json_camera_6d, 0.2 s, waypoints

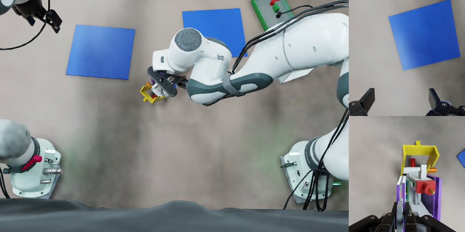R -3 -135 1097, -11 19 98, -69 -72 6, 12. L -435 -302 980, -1 29 96, 94 32 -9, 88. Camera 1146, 1 -29 -96
{"right": {"position": [-0.003, -0.135, 1.097], "rotation": [-0.714, 0.669, -0.207, -0.692, -0.719, 0.064], "gripper": 0.012}, "left": {"position": [-0.435, -0.302, 0.980], "rotation": [0.329, -0.904, 0.275, 0.944, 0.317, -0.087], "gripper": 0.088}}

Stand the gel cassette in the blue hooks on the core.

{"right": {"position": [-0.003, -0.135, 1.101], "rotation": [-0.721, 0.662, -0.207, -0.685, -0.725, 0.066], "gripper": 0.000}, "left": {"position": [-0.435, -0.302, 0.980], "rotation": [0.331, -0.903, 0.275, 0.944, 0.319, -0.089], "gripper": 0.088}}
